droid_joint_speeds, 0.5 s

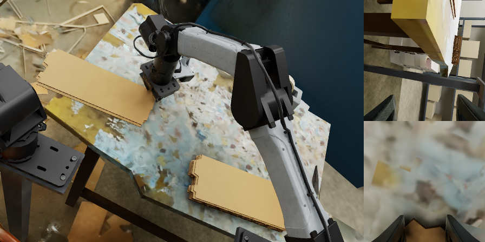R joints 48 165 129 -54 10 85, 364 90 14, 13 -11 -99, -60 -80 1, 38. L joints 74 168 58 -48 36 76, 112 297 3, 36 -88 -31, 12 -28 95, 55. Camera -211 135 726, 59 -16 -79, 28 -88 39

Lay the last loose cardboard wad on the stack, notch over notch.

[0.01, -0.01, 0.01, -0.05, -0.04, -0.02, 0.61, 0.00, 0.00, 0.00, 0.00, 0.00, 0.00, 0.44]
